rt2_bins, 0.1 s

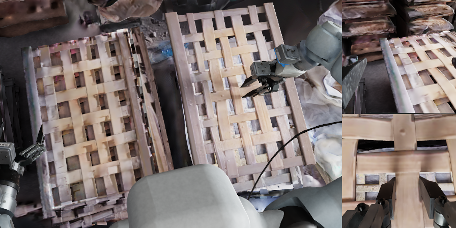R 423 -286 428, 4 56 -83, 100 -3 3, 30. L 417 333 540, 94 -25 -24, -26 -97 0, 101. Camera -21 34 1588, 34 -7 -94, -21 -98 0

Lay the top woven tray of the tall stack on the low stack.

0 129 123 119 128 126 127 255 128 128 128 128 128 128 0
